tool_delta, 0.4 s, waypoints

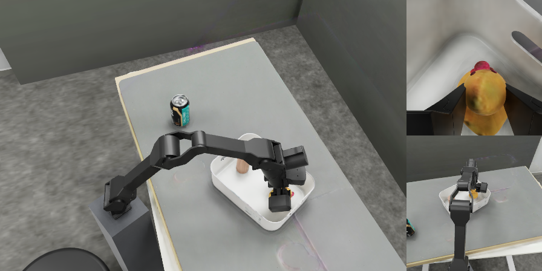R 256 1162 582, 39 92 -4, -8 0 -100, 29. Camera 1217, 0 83 56, 100 0 0

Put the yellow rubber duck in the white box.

R500500501500500500497
